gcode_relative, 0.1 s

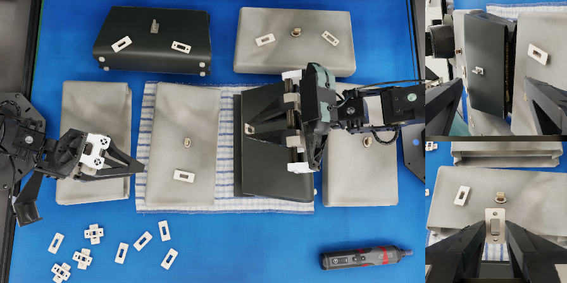R -11 -48 190, -2 87 -49, 100 3 1, 14. L -80 151 174, -21 -85 -49, -1 50 -86, 52. Camera -159 12 778, 21 1 -98, 1 -100 -1

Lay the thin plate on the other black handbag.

T1 G91 G1 X-2.2 Y-8.6 Z-1.9 A-4.1 B-0.1 C0.4 S0.0
T2 G91 G1 X-13.9 Y14.4 Z-5.4 A4.9 B-0.7 C-2.5 S52.1
